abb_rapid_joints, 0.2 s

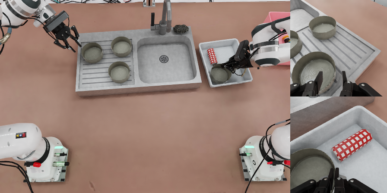R joints 1 19 4 -141 91 150 -144, 480 -417 40, 27 54 -80, 89 -46 0, 7. L joints 8 28 -9 -103 -28 99 141, 517 399 171, -45 -55 -71, -78 63 0, 41. Camera -99 33 1037, 36 1 -93, 0 -100 -1
T_ROB_R: MoveAbsJ [1.0,19.0,4.1,-141.4,91.3,150.2,-143.6], vmax, fine, tool0;
T_ROB_R: g_MoveTo 7.2;
T_ROB_L: MoveAbsJ [8.5,28.3,-9.2,-103.1,-28.2,98.6,141.3], vmax, fine, tool0;
T_ROB_L: g_MoveTo 40.7;

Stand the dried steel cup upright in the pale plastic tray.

T_ROB_R: MoveAbsJ [1.0,19.0,4.2,-141.3,91.3,150.2,-143.6], vmax, fine, tool0;
T_ROB_R: g_MoveTo 40.7;
